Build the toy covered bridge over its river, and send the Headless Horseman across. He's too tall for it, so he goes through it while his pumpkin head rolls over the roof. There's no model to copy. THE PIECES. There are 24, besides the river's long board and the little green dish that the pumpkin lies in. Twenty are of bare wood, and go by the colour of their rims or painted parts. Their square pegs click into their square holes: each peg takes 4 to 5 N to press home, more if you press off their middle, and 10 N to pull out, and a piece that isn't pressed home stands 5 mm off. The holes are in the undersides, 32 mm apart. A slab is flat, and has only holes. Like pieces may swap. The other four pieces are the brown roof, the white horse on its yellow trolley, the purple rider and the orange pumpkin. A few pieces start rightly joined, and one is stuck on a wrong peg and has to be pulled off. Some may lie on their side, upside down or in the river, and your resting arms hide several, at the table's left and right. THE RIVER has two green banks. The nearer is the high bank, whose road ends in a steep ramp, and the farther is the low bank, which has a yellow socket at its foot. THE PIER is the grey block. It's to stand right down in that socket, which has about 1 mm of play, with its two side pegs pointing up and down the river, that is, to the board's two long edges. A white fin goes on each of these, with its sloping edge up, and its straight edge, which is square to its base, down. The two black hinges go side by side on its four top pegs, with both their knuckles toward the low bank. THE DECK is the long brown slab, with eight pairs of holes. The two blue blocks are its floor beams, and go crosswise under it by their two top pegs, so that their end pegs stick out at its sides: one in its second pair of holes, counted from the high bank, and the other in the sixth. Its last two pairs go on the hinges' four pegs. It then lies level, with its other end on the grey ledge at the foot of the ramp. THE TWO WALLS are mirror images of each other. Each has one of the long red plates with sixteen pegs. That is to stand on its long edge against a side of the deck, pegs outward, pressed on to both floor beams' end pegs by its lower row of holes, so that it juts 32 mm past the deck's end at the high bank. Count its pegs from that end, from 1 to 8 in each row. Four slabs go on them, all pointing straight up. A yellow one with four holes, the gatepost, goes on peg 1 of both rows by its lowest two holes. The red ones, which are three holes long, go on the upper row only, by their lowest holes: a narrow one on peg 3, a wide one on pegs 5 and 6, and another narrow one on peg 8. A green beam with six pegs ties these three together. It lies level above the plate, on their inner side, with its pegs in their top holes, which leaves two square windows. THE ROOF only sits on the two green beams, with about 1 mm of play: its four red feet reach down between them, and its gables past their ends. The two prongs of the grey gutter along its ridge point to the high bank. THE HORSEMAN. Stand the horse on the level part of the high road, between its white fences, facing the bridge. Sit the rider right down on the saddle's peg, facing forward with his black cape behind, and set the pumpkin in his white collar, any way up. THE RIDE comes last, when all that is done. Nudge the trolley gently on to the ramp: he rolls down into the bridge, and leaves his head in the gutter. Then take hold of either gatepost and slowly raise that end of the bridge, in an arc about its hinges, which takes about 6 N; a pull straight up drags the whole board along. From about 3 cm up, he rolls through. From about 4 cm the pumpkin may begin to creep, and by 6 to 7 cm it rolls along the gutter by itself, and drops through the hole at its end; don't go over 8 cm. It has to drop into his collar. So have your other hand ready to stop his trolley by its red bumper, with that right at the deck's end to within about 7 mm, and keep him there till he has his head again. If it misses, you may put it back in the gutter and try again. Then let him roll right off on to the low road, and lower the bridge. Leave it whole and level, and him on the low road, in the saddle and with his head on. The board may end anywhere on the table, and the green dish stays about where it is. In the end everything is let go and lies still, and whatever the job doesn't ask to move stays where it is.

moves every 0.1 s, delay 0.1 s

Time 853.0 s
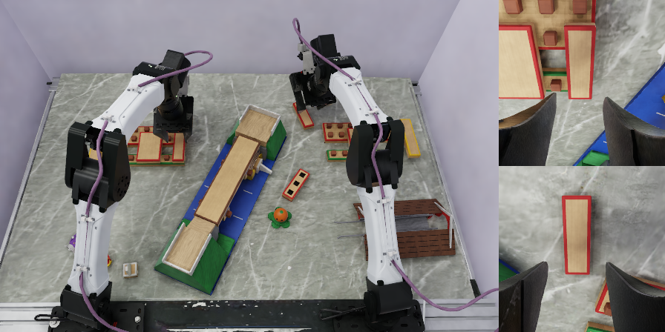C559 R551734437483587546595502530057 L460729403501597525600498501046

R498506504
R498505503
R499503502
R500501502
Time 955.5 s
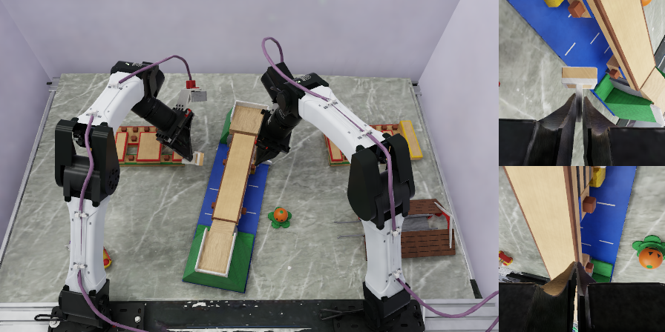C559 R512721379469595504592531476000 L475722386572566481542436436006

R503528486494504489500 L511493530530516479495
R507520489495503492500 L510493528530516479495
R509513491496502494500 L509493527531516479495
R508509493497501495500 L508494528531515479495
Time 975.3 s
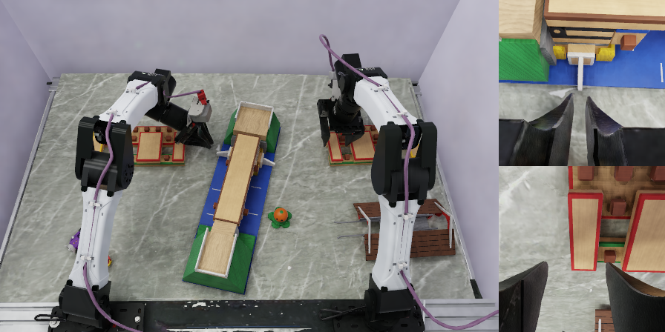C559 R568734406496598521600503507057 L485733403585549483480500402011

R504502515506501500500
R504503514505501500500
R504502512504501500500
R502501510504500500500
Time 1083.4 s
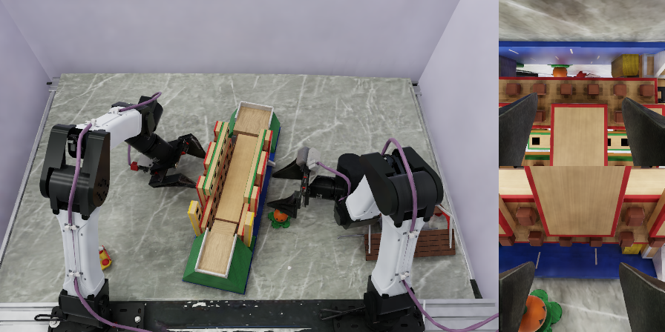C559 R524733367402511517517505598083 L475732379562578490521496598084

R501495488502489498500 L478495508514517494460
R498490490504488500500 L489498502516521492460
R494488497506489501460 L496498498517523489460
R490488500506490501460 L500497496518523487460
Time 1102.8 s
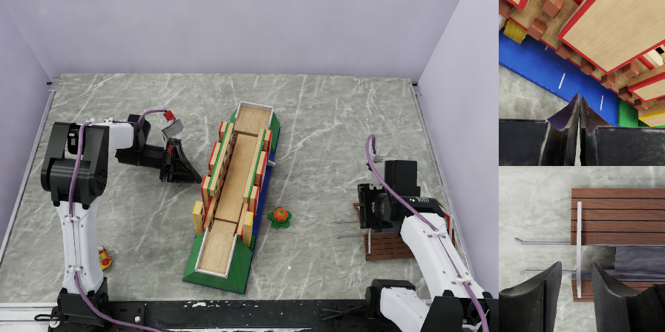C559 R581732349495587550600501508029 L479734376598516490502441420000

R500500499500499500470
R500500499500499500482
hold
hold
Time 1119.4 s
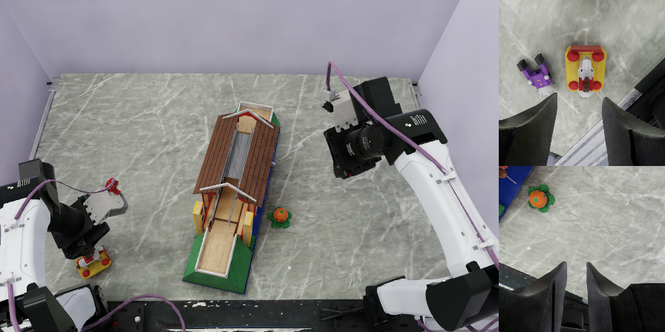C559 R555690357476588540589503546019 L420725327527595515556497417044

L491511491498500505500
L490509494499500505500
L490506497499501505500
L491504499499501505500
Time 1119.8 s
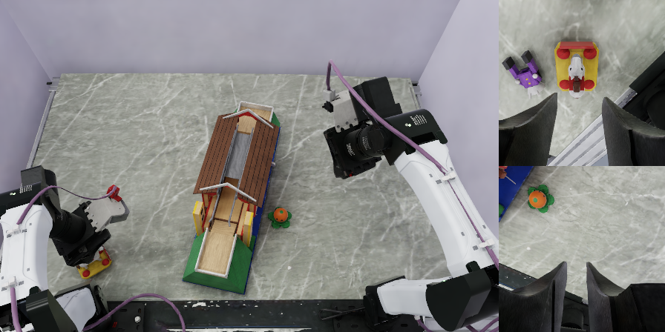C559 R555690357476588540589503546019 L420727324526595514557496418044

L491503500499501505500
L492503499499501505500
L492503499499500504500
L493503499499500503500
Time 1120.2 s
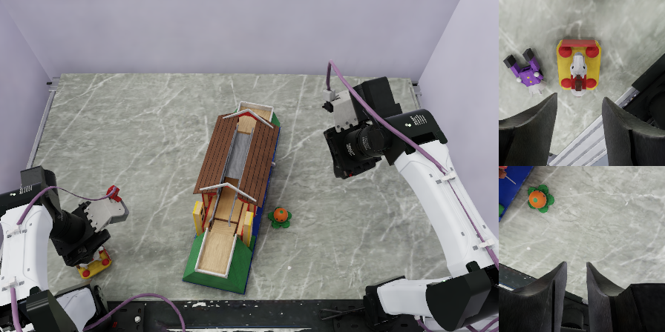C559 R555690357476588540589503546019 L419727325524596514557498418044

L495502499
L497501499
hold
hold
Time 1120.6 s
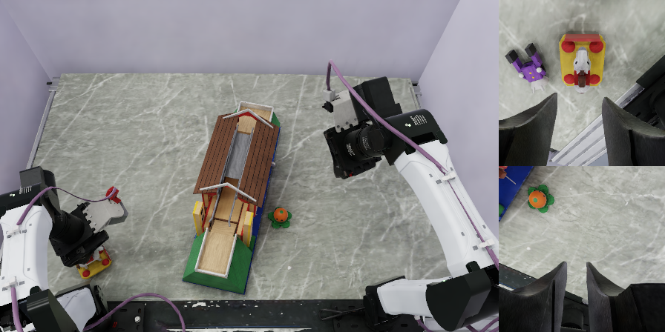C559 R555690357476588540589503546019 L418728324522597514556499417044

hold
hold
hold
hold
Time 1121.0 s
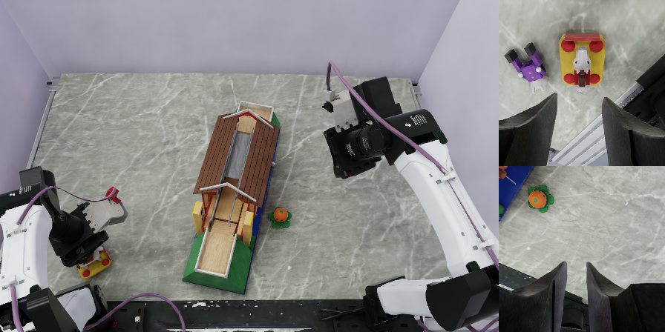C559 R555690357476588540589503546019 L418728324522597513556498418044

L502507501
L504514501500501500500
L503513502
L502512504
L502509507
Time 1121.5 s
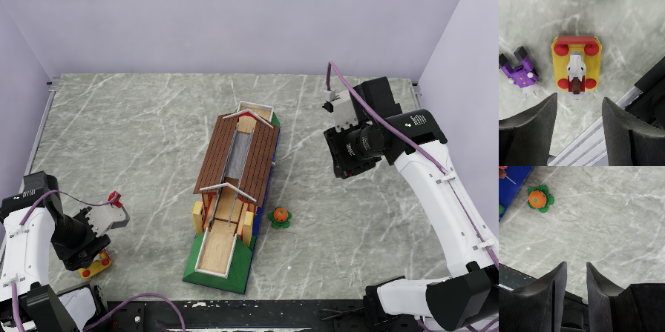C559 R555690357476588540589503546019 L418732323523597512556497417044

L503511506
L502508505
L502507505
L501506505
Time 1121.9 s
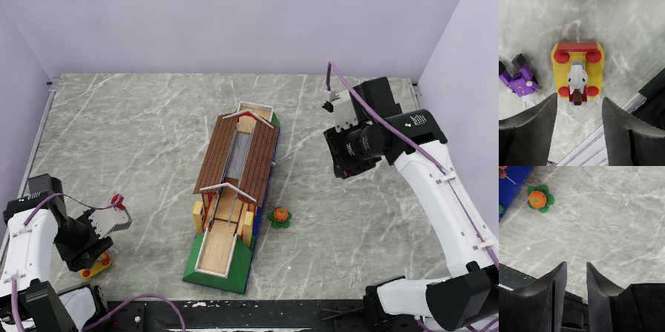C559 R555690357476588540589503546019 L419735324523597512555498417044

L502508504
L503508504
L503507504
L502504504
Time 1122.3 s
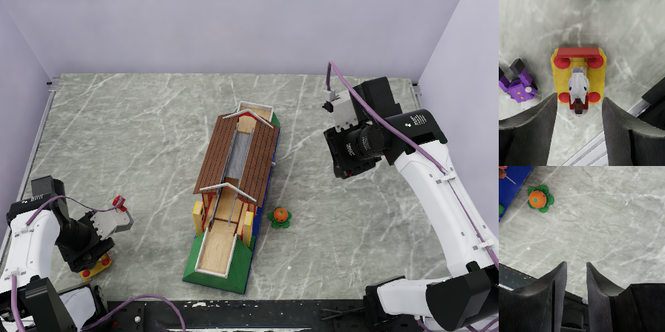C559 R555690357476588540589503546019 L419737324523597512555497417044

L501502504
L501500503
L501500502
L502500501
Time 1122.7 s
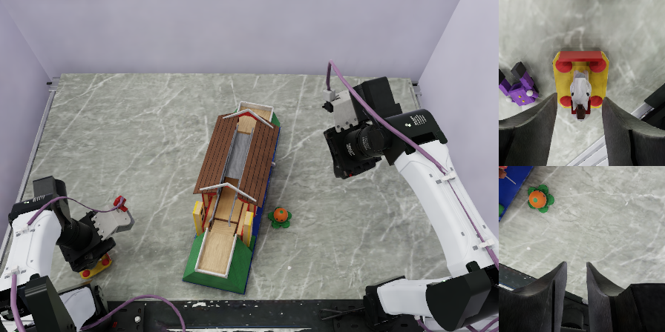C559 R555690357476588540589503546019 L419738325522597513555498417044

hold
hold
hold
hold
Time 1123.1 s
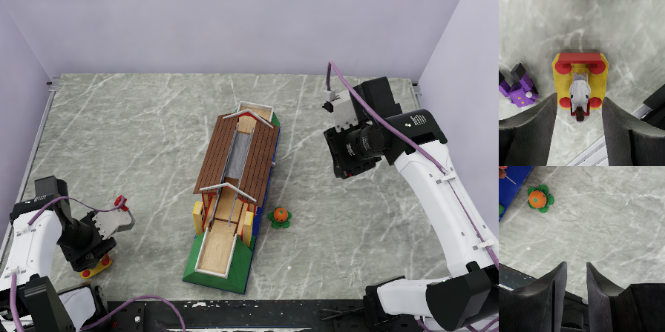C559 R555690357476588540589503546019 L419738325522597513556498417044

hold
hold
L500499500501500500460
L500499501501500500460
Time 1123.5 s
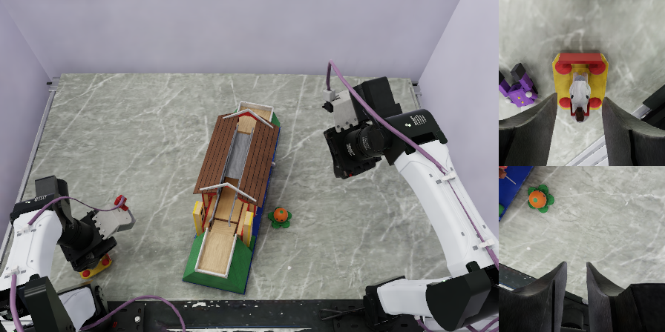C559 R555690357476588540589503546019 L419738325522597513556498417031

L500499501501500500469
L499499501500500500481
L499499501500500500481
L499499501500500500481
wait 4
L501492497499500499490
L502485493497499499490
L500476494496497500490
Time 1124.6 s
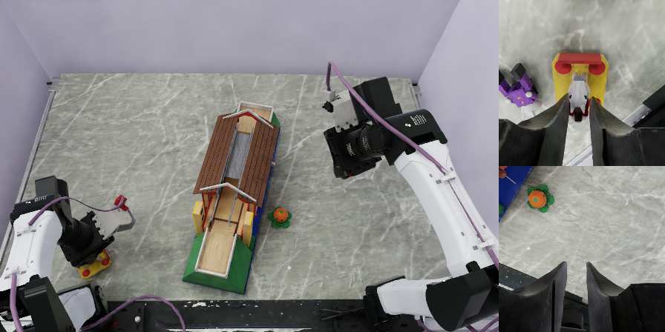C559 R555690357476588540589503546019 L420738324523597512556497417019

L499469497497496501490
L496471500496491504490
L496476499494488505490
L497482497491484506490
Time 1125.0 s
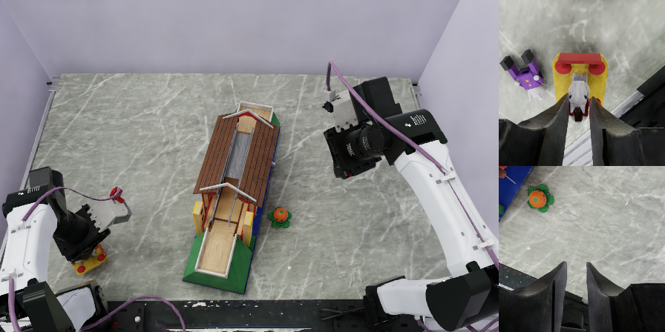C559 R555690357476588540589503546019 L418730326519597512561497421019

L496485497489482507490
L496486498489478510490
L495485499489475512490
L496485499491473514490
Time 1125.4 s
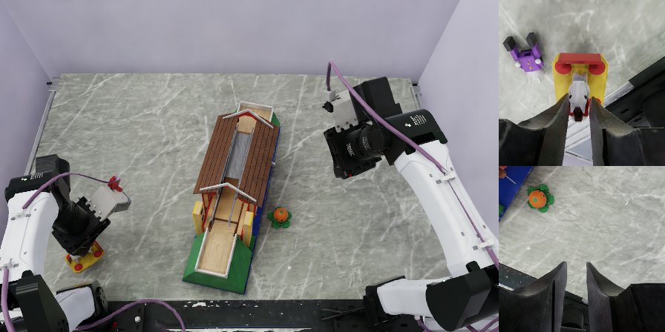C559 R555690357476588540589503546019 L418726326511599504573495431019

L495485499493472516490
L497484499496471517490
L498483499498471518490
L500482501502471518490
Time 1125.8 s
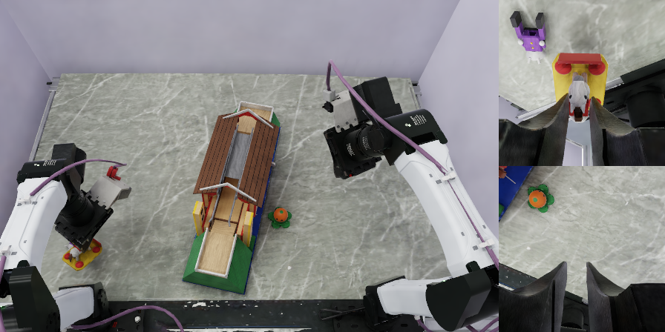C559 R555690357476588540589503546019 L418723327497600500587502450019

L501481501504471518490
L505481501508471517490
L507480501511471517490
L512480501515472514490
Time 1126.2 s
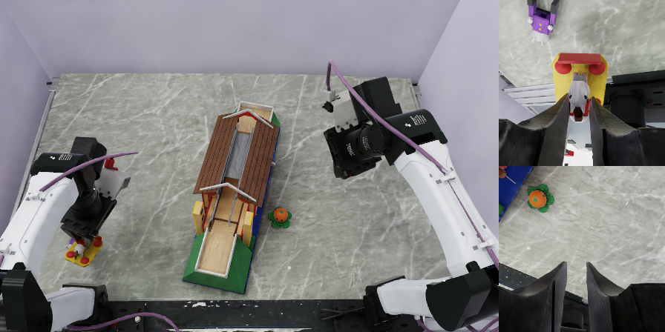C559 R555690357476589540589503546019 L421718327483599502594517471019

L516479502518474512490
L521478502522476508490
L525478503524477505490
L531479503524479501490
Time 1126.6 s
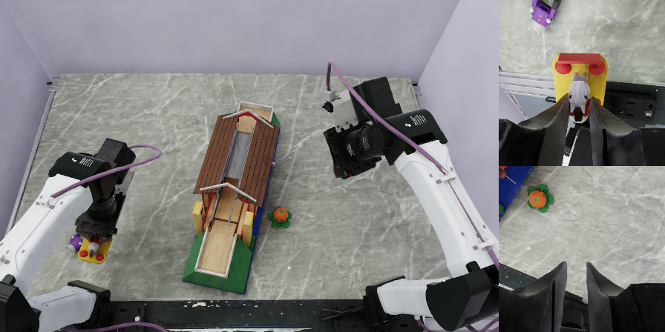C559 R555690357476589540589503546019 L430714327475596513596527491019

L534479503523481497490
L526483504518484497490
L527483504516487494490
L529484504515489493490
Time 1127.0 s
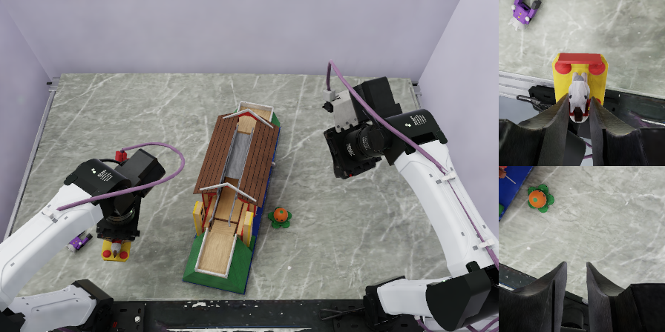C559 R555690357476589540589503546019 L441711326477594525597523505019

L538483503515493491490
L527486504512494493490
L528487504509496493490
L531488504506498494490
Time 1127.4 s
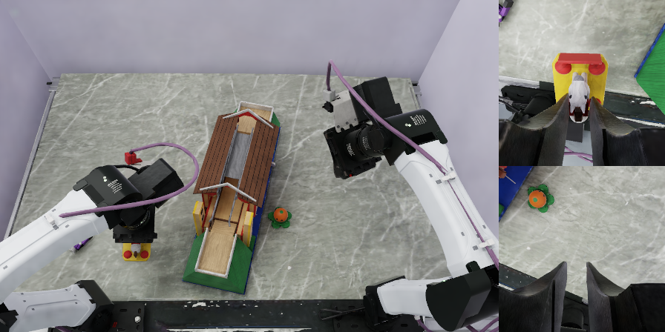C559 R555690357476589540589503546019 L451708325484593532599514509019

L539487503505502493490
L544487501502506494490
L544488500500507494490
L545489499498508495490
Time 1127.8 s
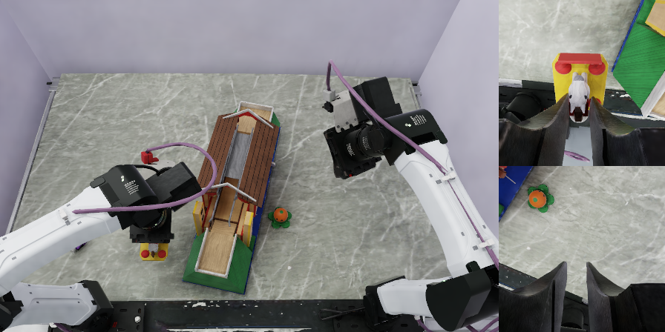C559 R555690357476589540589503546019 L462706325490594533599510502019

L545491498497509495490
L544491498497509494490
L544491497497509493490
L543491498498509493490
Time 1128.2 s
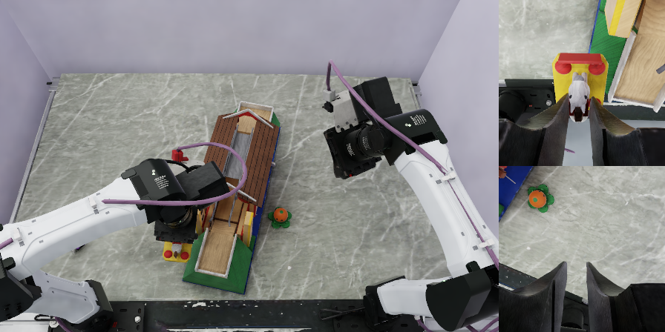C559 R555690357476589540589503546019 L475704324495596529599507492019

L541492499498509493490
L536493500499508493490
L530493500500507494490
L521493500501506495490
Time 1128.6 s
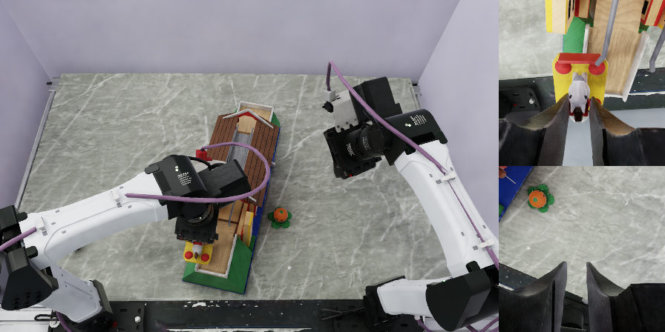C559 R555690357476589540589503546019 L484704323501597525599502486019

L517497501501505496490
L514501501501505497490
L513504502502504497490
L513505501502504497490
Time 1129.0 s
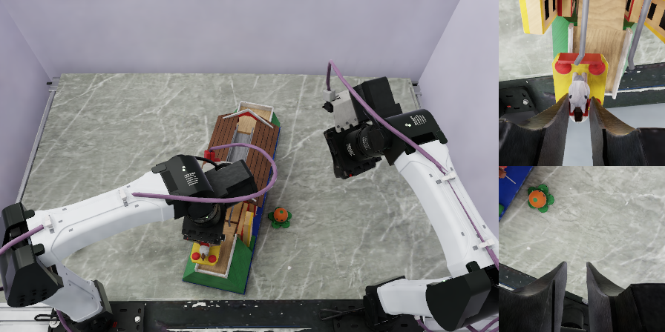C559 R555690357476589540589503546019 L487704323503597524599501484019

L512506501502504498490
L510508500501504499490
L508510499500504500490
L506508499501504500490
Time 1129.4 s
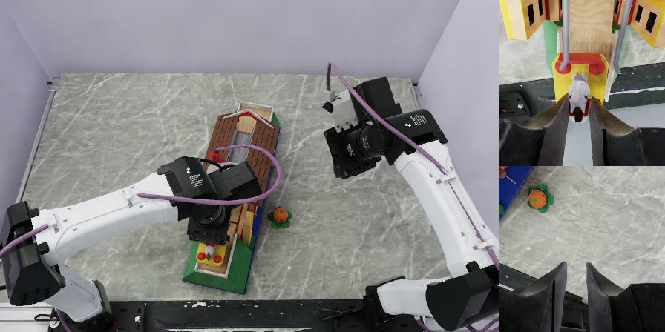C559 R555690357476589540589503546019 L490706323505597524598499483019

L505505500501503500490
L504503500501503500490
L504502501501503500490
L504502501501503499490
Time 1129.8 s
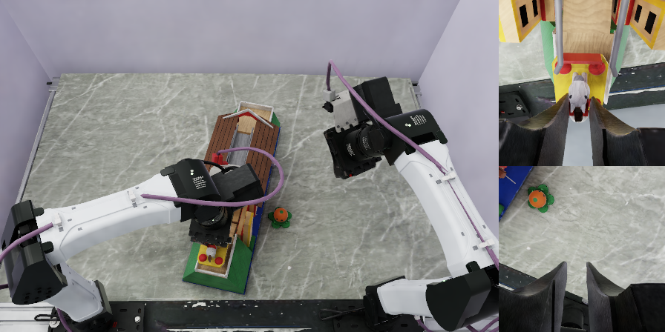C559 R555690357476589540589503546019 L490707323505597524598499482019

L503501501502503499490
L503501501
hold
hold
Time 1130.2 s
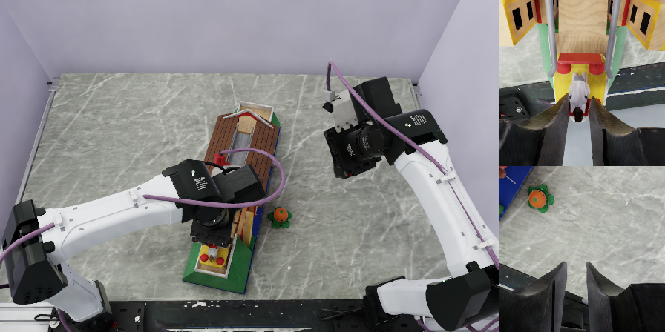C559 R555690357476589540589503546019 L491707323506597524598499479019

hold
hold
hold
hold
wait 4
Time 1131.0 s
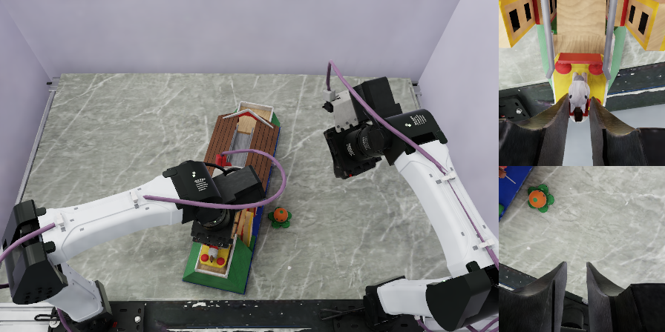C559 R555690357476589540589503546019 L491707323506597525598499479019

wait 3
L499501501
L499503502500499500490
L499503502
L500501502
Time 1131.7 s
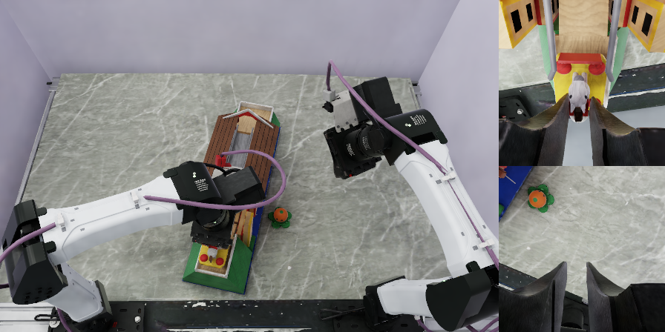C559 R555690357476589540589503546019 L491708323505597525598500479019

L501502502
L501504502
L501506502
L501507502
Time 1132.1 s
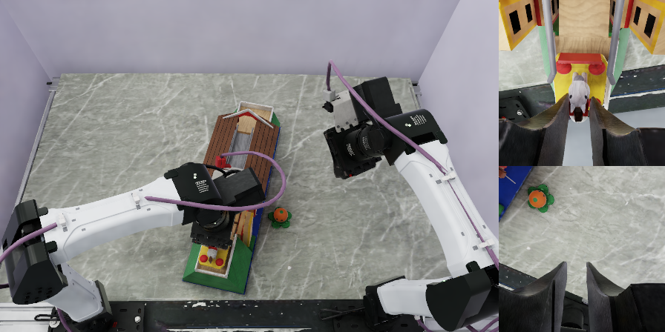C559 R555690357476589540589503546019 L490710323505597525598500479019

L502505503
L501506502
L500507502
L500505502
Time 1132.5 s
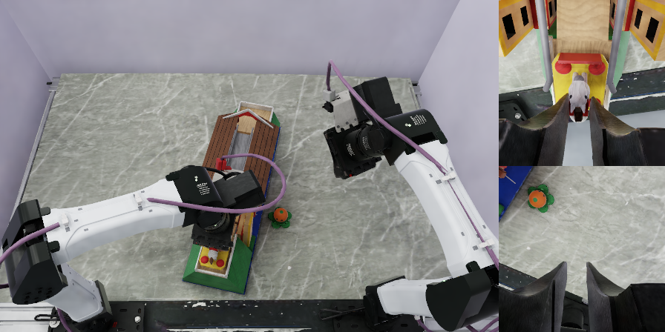C559 R555690357476589540589503546019 L491711323506597525598500479019

L500504501
L500504501
L500504501
L500504501
L500504501
L500504501
L500504501
L500504501
L500502500
L500501499500501500490
L500501499500501500515
L500501499500500500515
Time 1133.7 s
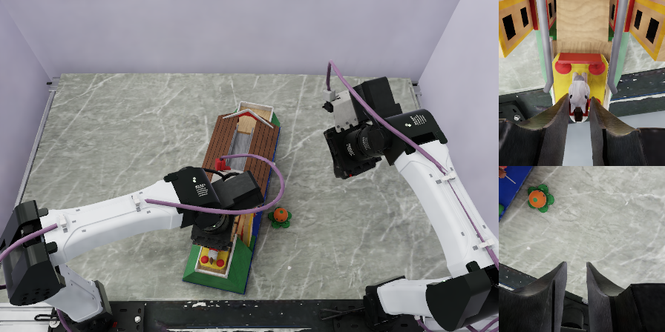C559 R555690357476589540589503546019 L491711323507596526598499479019

L500501499500500500514
hold
L501498500
L500498499
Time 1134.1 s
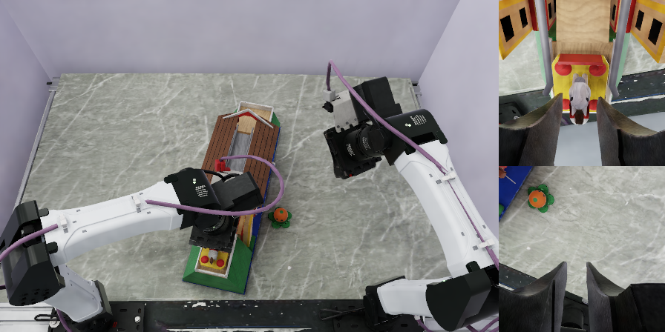C559 R555690357476589540589503546019 L491712323507596526598499479033

L500498499
L495488496499500502500
L490478493498500504500
L491478493498500504500
L494483495499500503500
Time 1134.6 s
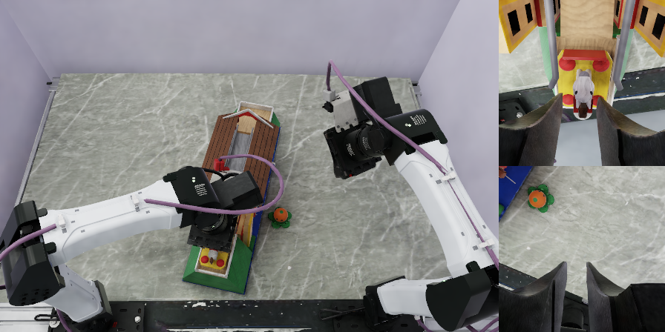C559 R555690357476589540589503546019 L490709323505597525598500479033

L494493495499500503500
L495496496
L498496498
L499496498
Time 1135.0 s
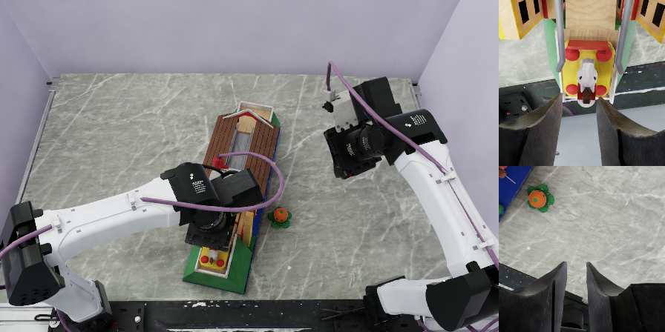C559 R555690357476589540589503546019 L489708322504597524598502478033

L499496499
L499497499
hold
hold
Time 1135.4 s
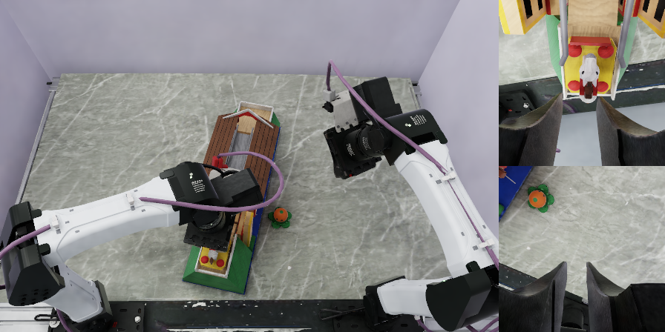C559 R555690357476589540589503546019 L488706321503597524598502479033

hold
L502501501
L502501501
L502501501
L502501501
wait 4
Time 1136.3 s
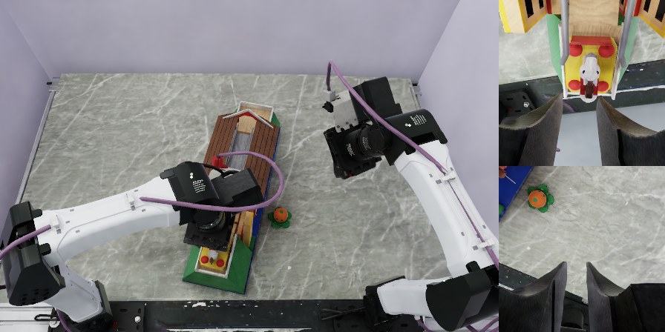C559 R555690357476589540589503546019 L488707321502597524598503479033

hold
hold
L500487499
L500474497499499499500
L497467497499495498500
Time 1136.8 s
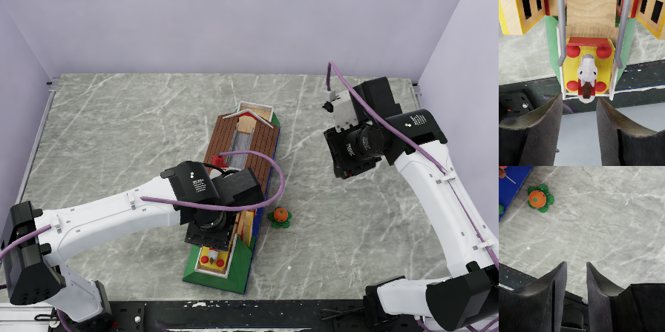C559 R555690357476589540589503546019 L490704322505597525598501479033

L491469496498490498500
L480487496495483499500
L472500499493477498500
L466507500493474498526
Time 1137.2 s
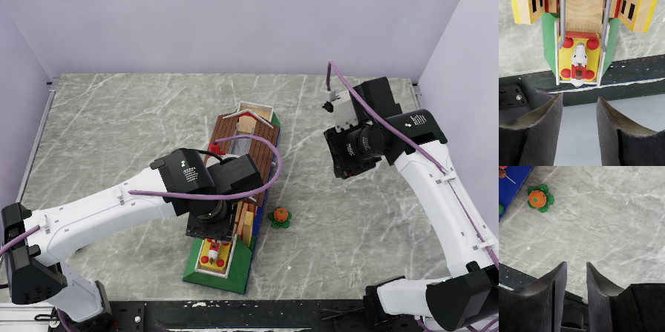C559 R555690357476589540589503546019 L490697323506596526599496490033

L462510499492472497526
L464510497492473496518
L466511496492473496500
L467513497492473495500
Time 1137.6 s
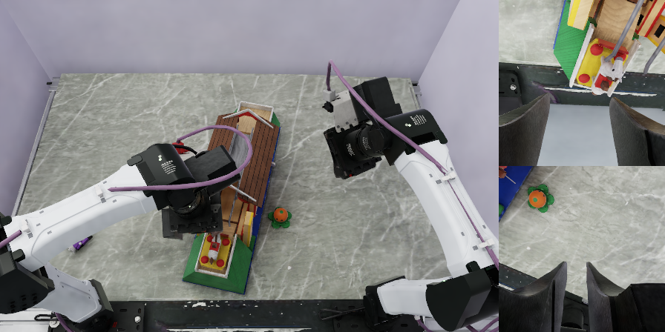C559 R555690357476589540589503546019 L479699324502597523598494517059

L468513497493473495500
L469513497493473494500
L471513498493473494500
L472513498493474494500
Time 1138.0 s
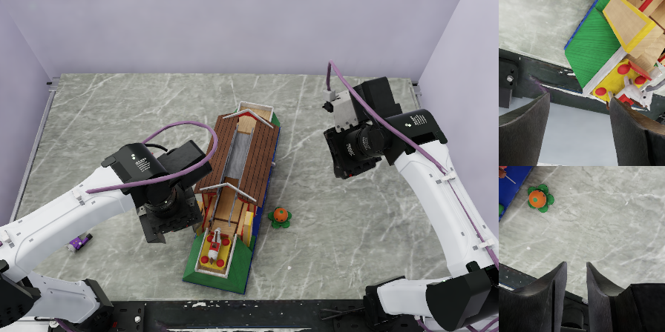C559 R555690357476589540589503546019 L470703325500598519590492543059

L472514498493474494500
L472515497494474493500
L473515496494474493500
L473515496495475493500
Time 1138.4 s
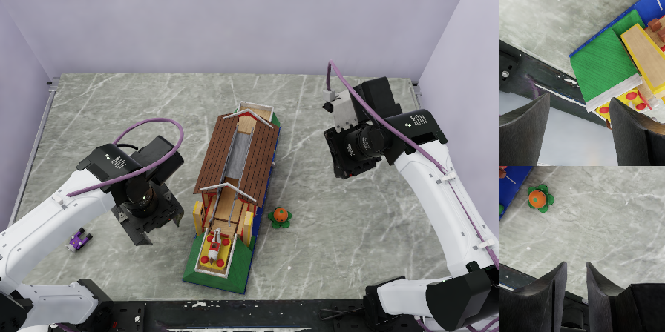C559 R555690357476589540589503546019 L461706327500599516575490566059

L474514497495475493500
L475515497495475493500
L475515497495475492500
L476516497495476492500
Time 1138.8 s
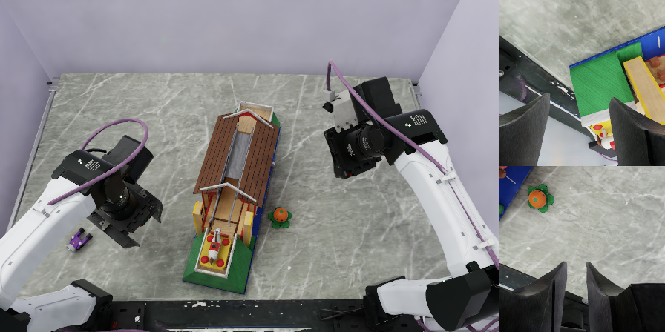C559 R555690357476589540589503546019 L452710328500599514554488583059

L476516497495476492500
L477516498496476492500
L477516498496476492500
L478516498497476491500
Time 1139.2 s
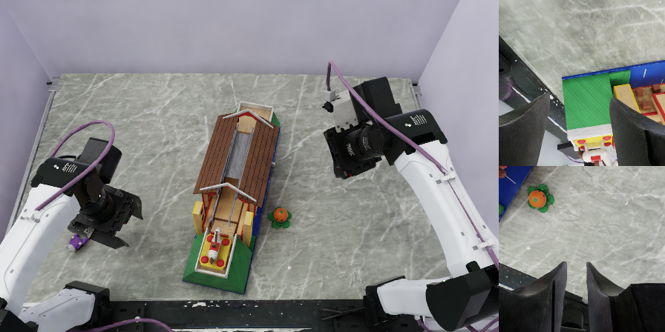C559 R555690357476589540589503546019 L443714329502599512529488595059

L478516498498476491500
L479516498498476491500
L479516499499476491500
L479516500499476491500
